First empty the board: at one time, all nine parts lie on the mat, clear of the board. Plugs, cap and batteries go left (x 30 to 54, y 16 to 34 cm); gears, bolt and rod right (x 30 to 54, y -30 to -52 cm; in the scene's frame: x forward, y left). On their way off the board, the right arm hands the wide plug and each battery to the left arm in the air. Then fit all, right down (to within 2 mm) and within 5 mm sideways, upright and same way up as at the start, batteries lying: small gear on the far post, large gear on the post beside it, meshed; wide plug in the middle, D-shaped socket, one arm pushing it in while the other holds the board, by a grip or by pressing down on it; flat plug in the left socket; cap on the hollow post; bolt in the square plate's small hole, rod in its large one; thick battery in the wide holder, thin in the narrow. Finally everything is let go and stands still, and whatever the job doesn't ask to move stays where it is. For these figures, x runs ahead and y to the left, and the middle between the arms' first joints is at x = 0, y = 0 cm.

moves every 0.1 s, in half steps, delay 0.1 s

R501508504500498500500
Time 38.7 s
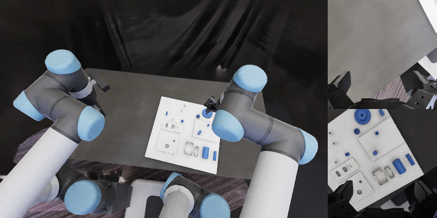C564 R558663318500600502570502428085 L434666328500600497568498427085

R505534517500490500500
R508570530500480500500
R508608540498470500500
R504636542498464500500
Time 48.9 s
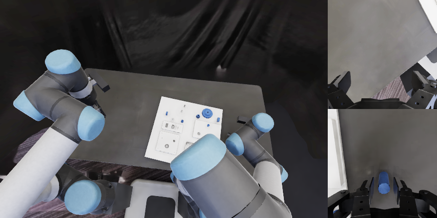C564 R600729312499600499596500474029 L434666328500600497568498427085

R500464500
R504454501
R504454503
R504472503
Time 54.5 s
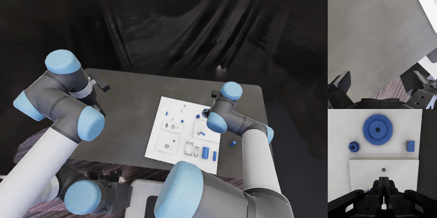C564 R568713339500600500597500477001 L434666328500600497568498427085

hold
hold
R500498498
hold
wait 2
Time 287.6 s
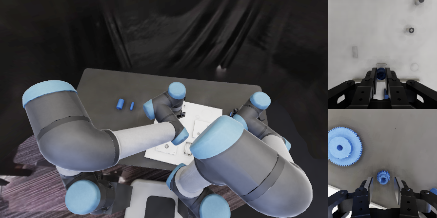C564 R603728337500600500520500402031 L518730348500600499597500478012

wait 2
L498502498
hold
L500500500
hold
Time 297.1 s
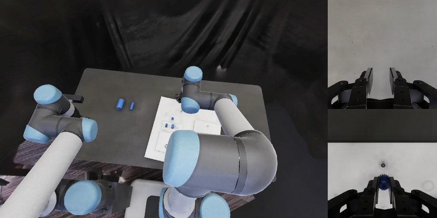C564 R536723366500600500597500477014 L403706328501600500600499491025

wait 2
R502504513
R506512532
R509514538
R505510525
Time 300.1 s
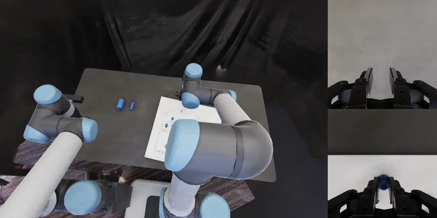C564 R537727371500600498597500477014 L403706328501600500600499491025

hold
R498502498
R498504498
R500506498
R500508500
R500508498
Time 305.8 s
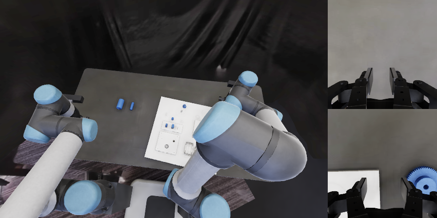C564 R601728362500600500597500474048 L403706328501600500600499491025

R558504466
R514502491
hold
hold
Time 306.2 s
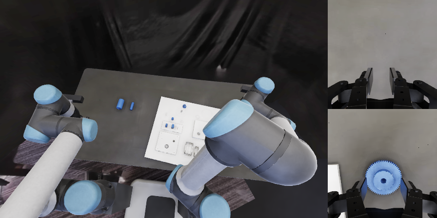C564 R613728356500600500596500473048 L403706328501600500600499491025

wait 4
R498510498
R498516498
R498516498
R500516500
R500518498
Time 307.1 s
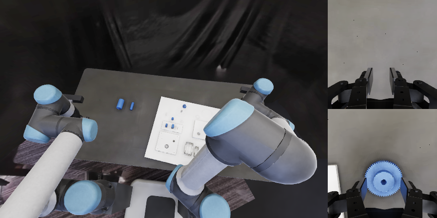C564 R613730356500600501596500473048 L403706328501600500600499491025

R500518498
R498512498
R498510498
R498508498498500502460
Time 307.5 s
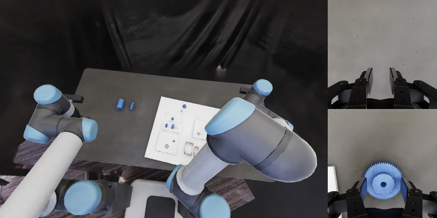C564 R613732356500600501596500473048 L403706328501600500600499491025

R498506498498500502460
R500502500500500500460
R500500500500500500469
R500480500500500500469
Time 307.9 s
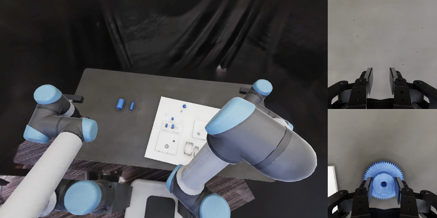C564 R613732356500600500596500473031 L403706328501600500600499491025

R498460500500500500469
R500464500
R502482502
R502498502
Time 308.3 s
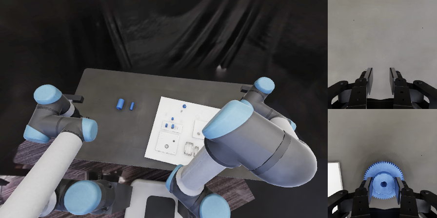C564 R612728355500600500596500473031 L403706328501600500600499491025

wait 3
R482498507
R431494521
R357490533500498502490
R289486536
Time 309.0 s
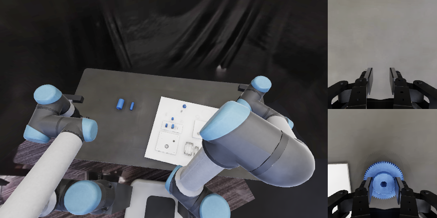C564 R605727358500600500596500473031 L403706328501600500600499491025

R247484522498496500490
R227484499
R234484474500496500490
R264488456
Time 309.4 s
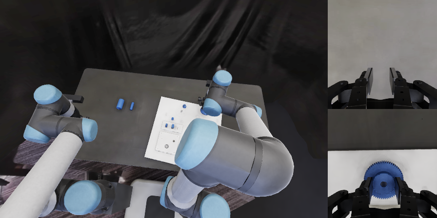C564 R561725361500600500597500475031 L403706328501600500600499491025

R316490452500496500490
R383494463
R449496482
R487498493
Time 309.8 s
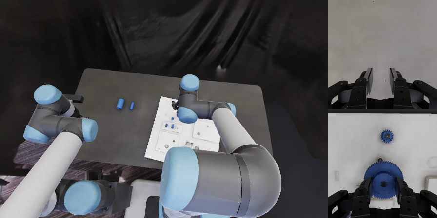C564 R531723354500600500597500477031 L403706328501600500600499491025

hold
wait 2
R503504515500498500490
R512510545500494500490
R515514560500490500490
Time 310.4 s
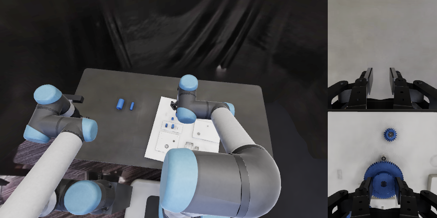C564 R530723355500600500598500478031 L403706328501600500600499491025

R510510541500494500490
R503506515
hold
hold
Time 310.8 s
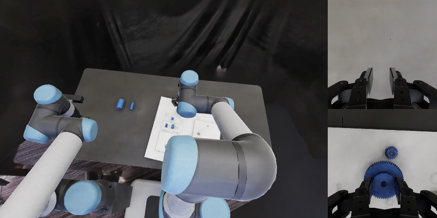C564 R532725361500600500598500481031 L403706328501600500600499491025

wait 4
R502502500
hold
R502504500
R500504500
R500506500
R500504498
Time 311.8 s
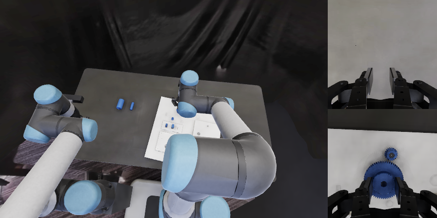C564 R532725362500600500598500481031 L403706328501600500600499491025

R500504498
R500504498
R500504498
R499504496
R499502496
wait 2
R500502498498500502490
R500502498496500501490
R500504498
hold
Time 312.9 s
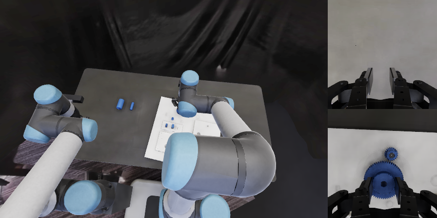C564 R532726361500600499598500481031 L403706328501600500600499491025

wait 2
R498504498
R498504498
R500504500
R500504500
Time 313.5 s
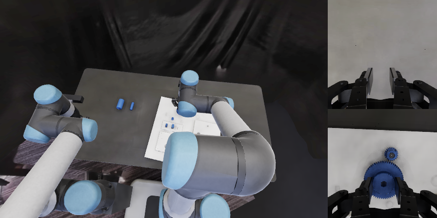C564 R532726361500600498598500481031 L403706328501600500600499491025

R500504498
R498504498
R498506498
R500508498
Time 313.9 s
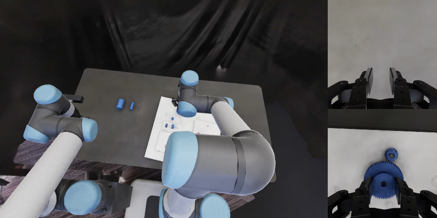C564 R532727362500600498598500481031 L403706328501600500600499491025

R500508498
R500508498
R498508498
R498506498
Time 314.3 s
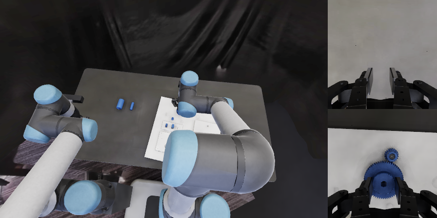C564 R532728362500600498598500481031 L403706328501600500600499491025

R498506498
R500506498
R500506498
R500506498
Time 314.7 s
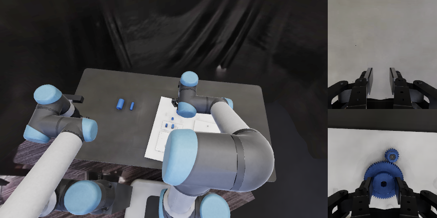C564 R532728362500600498598500481031 L403706328501600500600499491025

R498506498
R499508496
R499506496
R500508498
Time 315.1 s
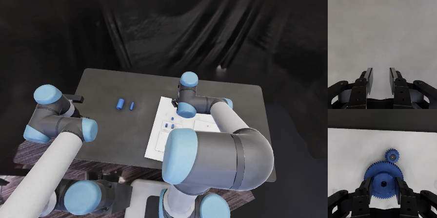C564 R532729362500600498598500481031 L403706328501600500600499491025

R500508498
R500506498
R500504498
R500504498
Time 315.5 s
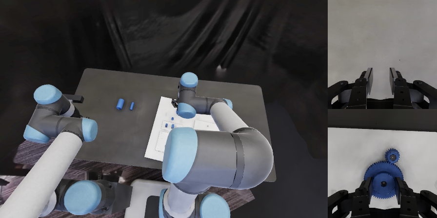C564 R532730362500600498598500481031 L403706328501600500600499491025

R500506498
R500506498
R500506498
R500504498
R500504498
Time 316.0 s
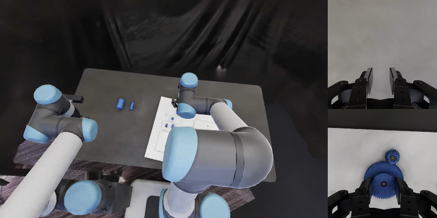C564 R532731362500600499598500481031 L403706328501600500600499491025

R500504498
R500504498
R501504496
R501504496
R500504498
R500504498
R501504496
R501502496500500500514
R501502496498500500512
R501502496498500500512
R500502498498500500507
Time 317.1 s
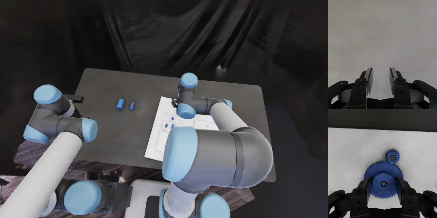C564 R532731362500600498598500481040 L403706328501600500600499491025

R500490500
R500480500
R500472500
R500470500
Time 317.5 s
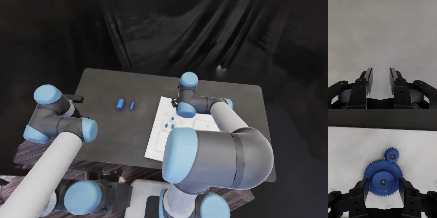C564 R532729361500600497598500481043 L403706328501600500600499491025

R500478502
R500486502
R499494504
R500494502
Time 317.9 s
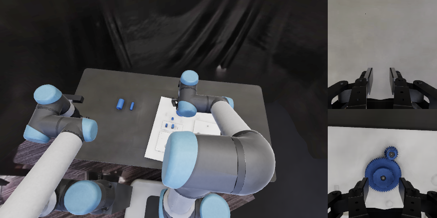C564 R532726361500600497598500481043 L403706328501600500600499491025

R500496502
R500496502
R500496502
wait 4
R513496498
R551496492
R604496478502502500500
R652496461502504500500
R681496438502506500500
R692498417502506500500
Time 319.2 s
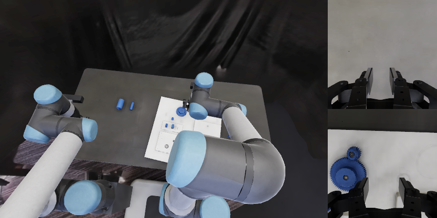C564 R551725357500600499598500480043 L403706328501600500600499491025

R687500398502506500500
R671502387502506500500
R647504382500506500500
R617506391500506500500
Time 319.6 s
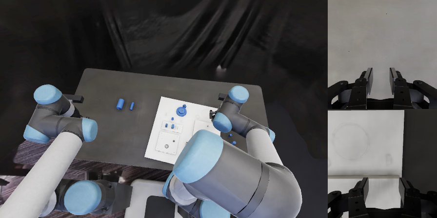C564 R584725339500600500597500476043 L403706328501600500600499491025

R585506411
R550504443
R520502471
R504502491
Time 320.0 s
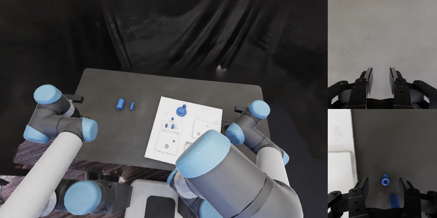C564 R598726325500600500597500474043 L403706328501600500600499491025

R498502498
hold
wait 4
R500512498500502500485
R500520498500502500485
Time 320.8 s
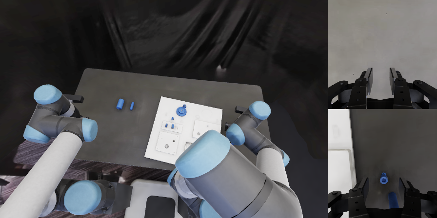C564 R599726324500600500597500474043 L403706328501600500600499491025

R500520498500500500486
R498518498
R498518498
R498518498
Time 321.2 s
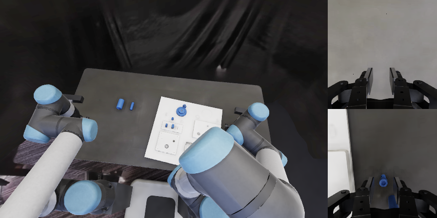C564 R599729324500600500597500474028 L403706328501600500600499491025

R500514498
R500510498
R498506498500500500472
R498504500500500500472
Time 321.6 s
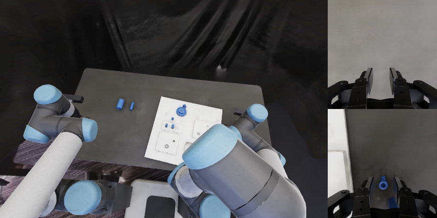C564 R599731324500600500597500474027 L403706328501600500600499491025

R498500500500500500473
R500498500500500500488
R500472500500500500489
R500446500500500500489
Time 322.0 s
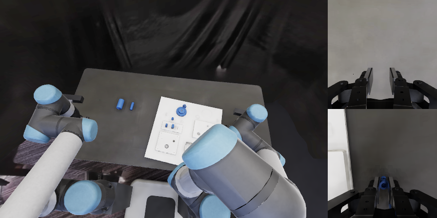C564 R599731324500600500597500474012 L403706328501600500600499491025

R500452500
R502476500
hold
hold
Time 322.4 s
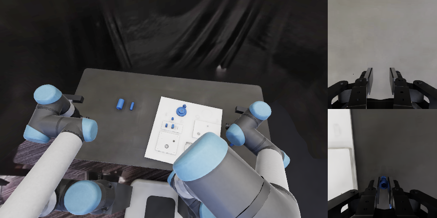C564 R598725324500600500597500474012 L403706328501600500600499491025

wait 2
R489498506
R457498514
R411496525
R364496528
R327496521500498500490
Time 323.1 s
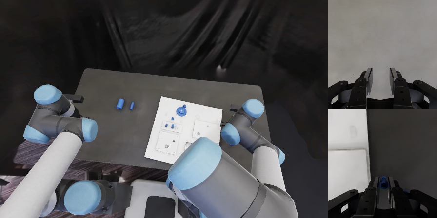C564 R589724327500600500597500474012 L403706328501600500600499491025

R301496506
R291496487500496500490
R292498467
R306500450
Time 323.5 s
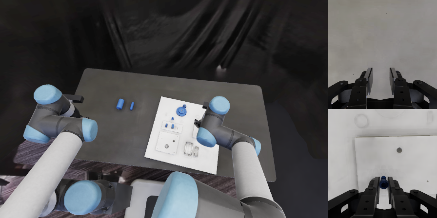C564 R554723328500600500597500475012 L403706328501600500600499491025

R329502438500498502490
R358502433
R394502440498496500490
R435502459
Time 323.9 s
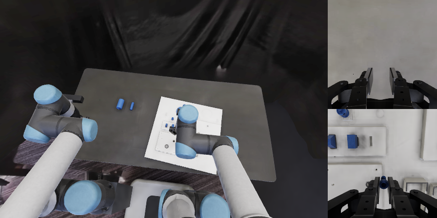C564 R525723318500600501597501477012 L403706328501600500600499491025

R472502478
R493502493
R499502496
R499502496
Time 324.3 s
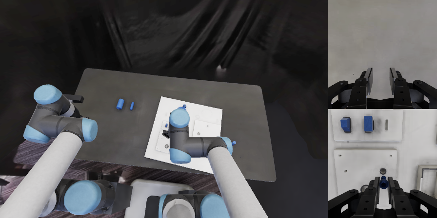C564 R519723314500600500597500478012 L403706328501600500600499491025

R499502496
R499502496
R498502498
R498502498
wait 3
R500508502
R502518509
R502522511
R503516507
R502506502
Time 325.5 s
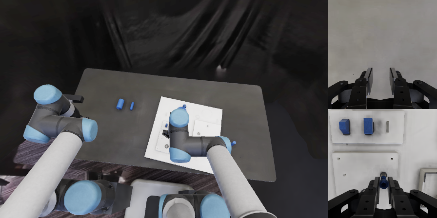C564 R519725316500600500597500478012 L403706328501600500600499491025

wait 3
R500502500
R500504500
hold
R500504500
R500504500
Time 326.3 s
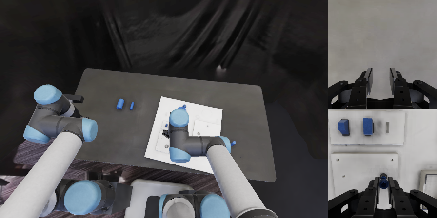C564 R519726316500600500597500478012 L403706328501600500600499491025

R500504500
R500504498
R500504498
R500504498
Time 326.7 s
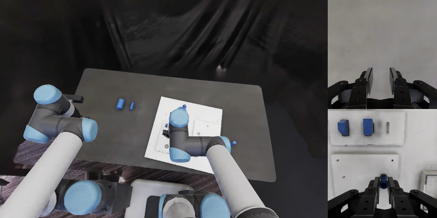C564 R519727316500600500597500478012 L403706328501600500600499491025

hold
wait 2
R500502500502500500490
hold
R500502500
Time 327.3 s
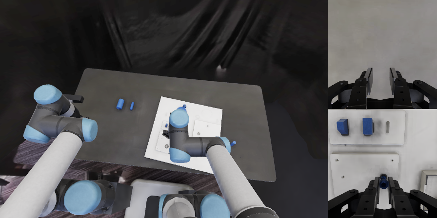C564 R519727316500600500597500478012 L403706328501600500600499491025

hold
R500502500
hold
R500502500
R500502500
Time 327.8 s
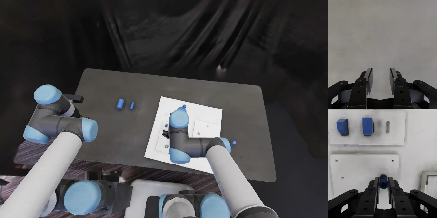C564 R519728316500600501597500478012 L403706328501600500600499491025

hold
R500502500
R500502500
hold
R500504500
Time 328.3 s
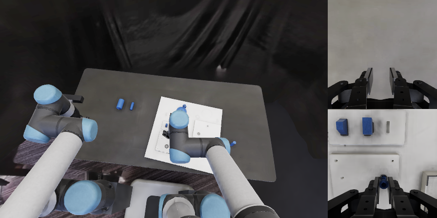C564 R519728316500600501597500478012 L403706328501600500600499491025

R500506500
R500506500
R500506500
hold
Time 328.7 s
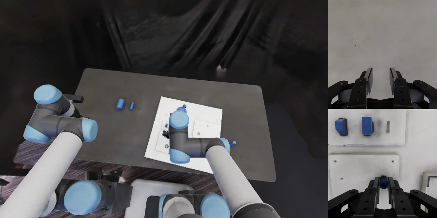C564 R519729316500600501597500478012 L403706328501600500600499491025

hold
R500502500
R500504500
R500504500
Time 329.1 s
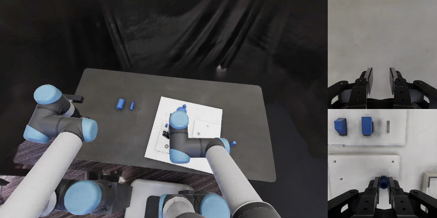C564 R519729316500600501597500478012 L403706328501600500600499491025

hold
R500502500
hold
hold
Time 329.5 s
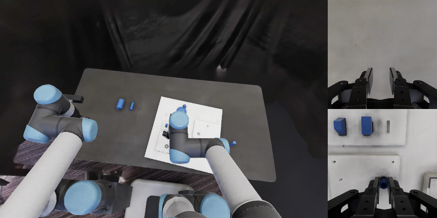C564 R519730316500600501597500478012 L403706328501600500600499491025

R500500500
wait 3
R500500500500500500514
R500500500500500500513
R500500500500500500513
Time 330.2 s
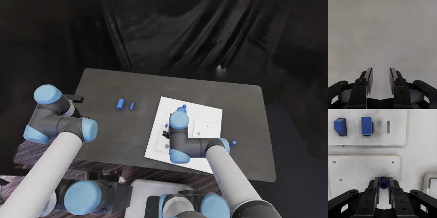C564 R519730316500600501597500478016 L403706328501600500600499491025

hold
R500488500
R500478500
R500470502500500500540
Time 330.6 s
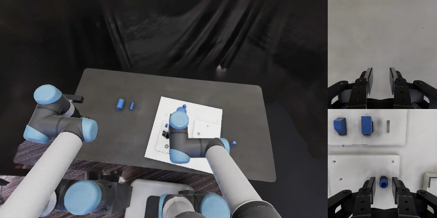C564 R519729316500600500597500478024 L403706328501600500600499491025

R499472504502500500540
R499480504502500500540
R499488504502500500535
R501494504500500500523
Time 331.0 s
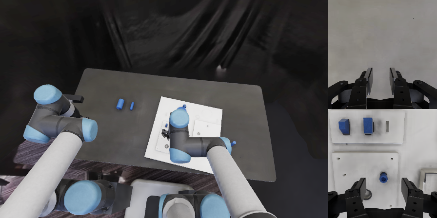C564 R519726315500600500597500478056 L403706328501600500600499491025

R501494504502500500511
R501494504
R499496504
R499496504
